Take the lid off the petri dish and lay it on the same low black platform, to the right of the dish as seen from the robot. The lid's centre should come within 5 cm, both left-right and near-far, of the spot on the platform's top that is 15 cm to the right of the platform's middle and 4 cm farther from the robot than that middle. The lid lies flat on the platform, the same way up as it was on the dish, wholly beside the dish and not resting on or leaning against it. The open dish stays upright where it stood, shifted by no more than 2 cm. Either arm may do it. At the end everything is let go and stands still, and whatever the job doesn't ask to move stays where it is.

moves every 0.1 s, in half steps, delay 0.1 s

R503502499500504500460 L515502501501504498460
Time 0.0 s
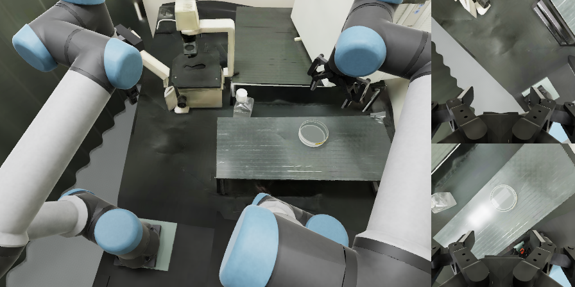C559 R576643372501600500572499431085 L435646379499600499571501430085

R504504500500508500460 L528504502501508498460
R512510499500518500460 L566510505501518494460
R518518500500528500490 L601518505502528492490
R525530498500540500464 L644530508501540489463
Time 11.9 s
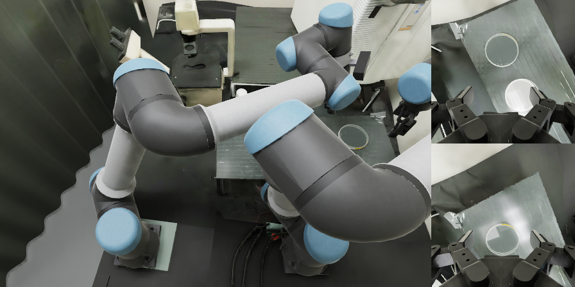C559 R634671368500600500453500412085 L596669387531594484453500412085

L503506499
L503506499
L503506499
L503506499
L501506498
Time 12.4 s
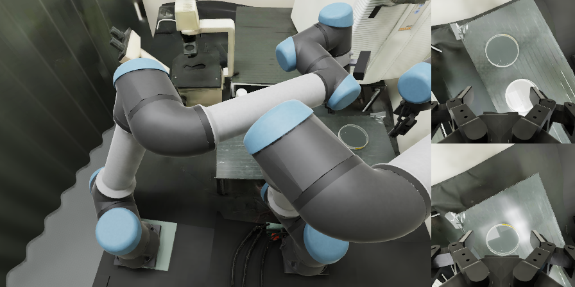C559 R634671368500600500453500412085 L596669387531594484453501412085

L500506500
L500506500
L500504500
hold
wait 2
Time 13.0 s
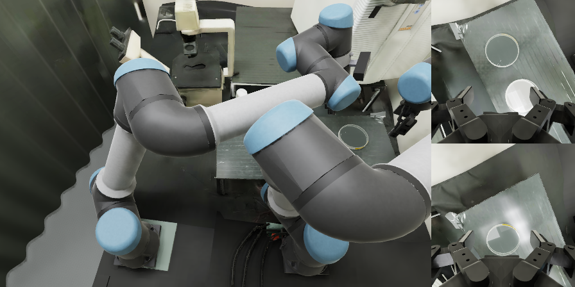C559 R634671368500600500453500412085 L596670387531594484453500412085

hold
hold
hold
hold
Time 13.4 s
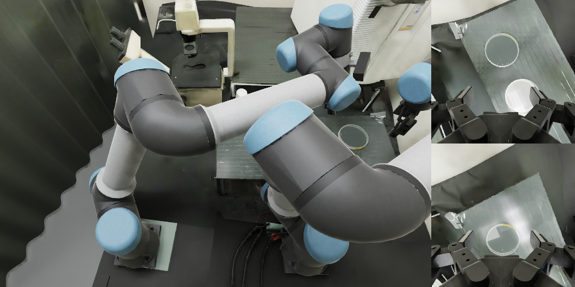C559 R634671368500600500453500412085 L596670387530594484453500412085

hold
hold
hold
hold
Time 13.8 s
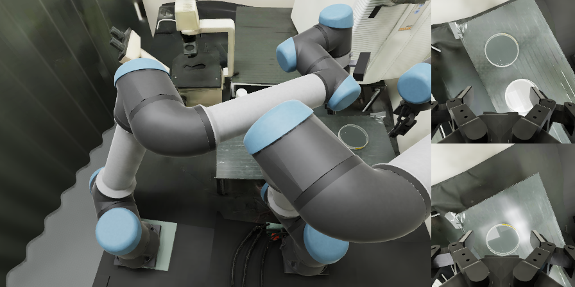C559 R634671368500600500453500412085 L596670387530594484453500412085

done
